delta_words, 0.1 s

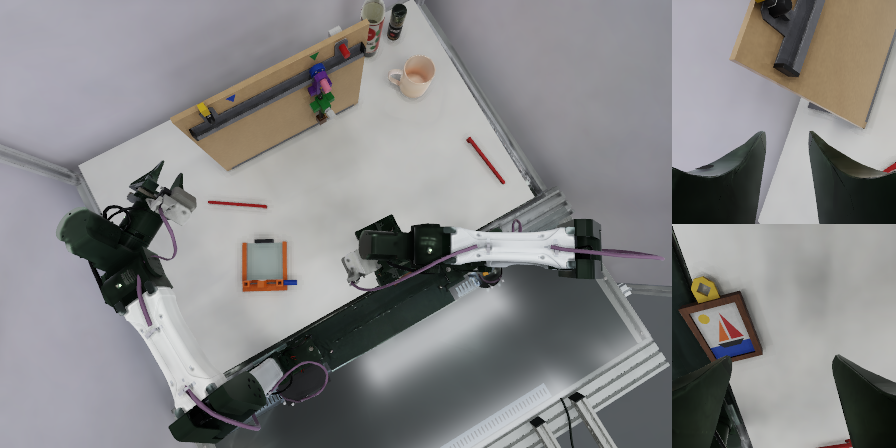R 130 855 46, -30 95 -3, -43 -11 90, 86. L -320 650 183, 37 24 90, 61 66 -43, 36. Camera 958, 1 99 12, 100 -1 0

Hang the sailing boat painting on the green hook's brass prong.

R right 25 down 30 near 25 tipaway 1 ccw 5 tipright 10 open 1 L close 1
